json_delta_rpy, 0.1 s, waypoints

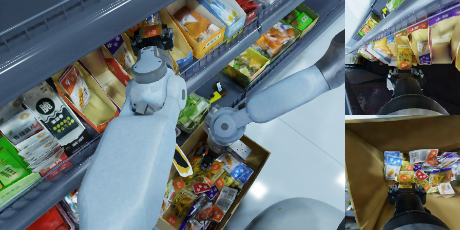R 412 -61 250, 7 3 -100, -9 100 2, 57. L 671 -59 700, 75 -59 -32, 57 81 -16, 58. Camera 228 291 1179, 38 -37 -85, -69 -72 0

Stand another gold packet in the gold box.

{"right": {"position": {"x": 0.0, "y": 0.1, "z": 0.0}, "rotation": {"roll": 0.0, "pitch": -0.5, "yaw": 0.5}, "grip": 0.50}, "left": {"position": {"x": 35.8, "y": -15.7, "z": -14.3}, "rotation": {"roll": 4.7, "pitch": -1.5, "yaw": 10.6}, "grip": 0.50}}
